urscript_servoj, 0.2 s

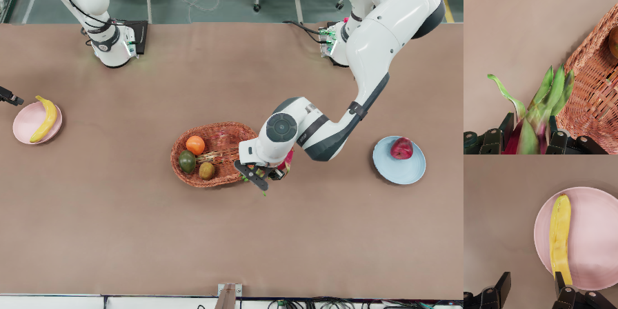R joints -37 8 -17 -130 29 109 -54, 332 -793 155, 9 57 -82, -25 -78 -57, 54. L joints -9 44 -36 -82 26 120 -7, 591 115 137, -2 -3 -100, -64 -77 4, 41. Camera 868 28 1050, -34 -2 -94, -1 100 -2
servoj([-0.6455, 0.1405, -0.2896, -2.2706, 0.5111, 1.9034, -0.9361]) # right
rq_move(94) # right
servoj([-0.1485, 0.7742, -0.6287, -1.4386, 0.4494, 2.0949, -0.1220]) # left
rq_move(131) # left

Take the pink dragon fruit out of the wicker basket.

servoj([-0.6404, 0.1398, -0.2922, -2.2746, 0.5119, 1.9070, -0.9382]) # right
rq_move(95) # right
servoj([0.0456, 0.6655, -0.6502, -1.6527, 0.4046, 2.1804, 0.0138]) # left
rq_move(249) # left
